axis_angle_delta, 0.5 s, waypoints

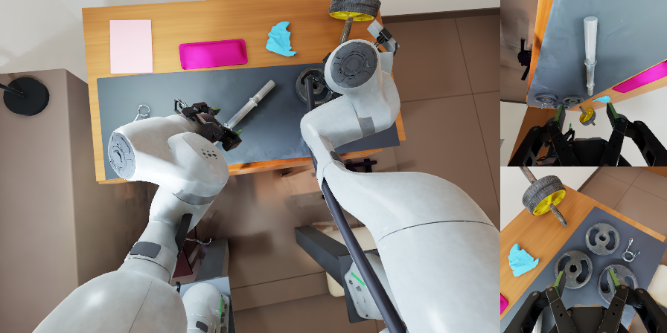R 678 -238 169, 35 -48 -80, -80 -60 1, 83. L 576 133 165, 34 -46 -82, 81 59 1, 83. Camera 396 136 737, 7 -8 -99, -14 -99 7

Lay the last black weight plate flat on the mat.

right position: 0.0 0.0 0.0; gripper: 8.3
left position: -0.3 -0.2 0.4; rotation: 0.17 -0.98 0.05 0.2; gripper: 8.3
